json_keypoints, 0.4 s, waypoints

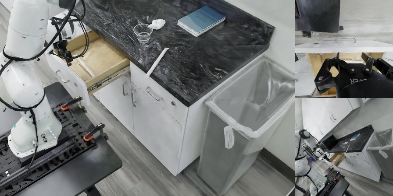R 278 337 -56, 0 1 -100, -4 100 1, 87. Camera -106 -845 1008, 40 51 -76, 79 -62 0
{"arm": {"points": [277.8, 335.3, 64.4, 279.7, 283.6, -56.3, 275.8, 390.3, -54.8]}}

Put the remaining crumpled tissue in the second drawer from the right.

{"arm": {"points": [309.6, 326.7, 164.2, 311.6, 273.9, 43.9, 307.2, 380.9, 44.5]}}
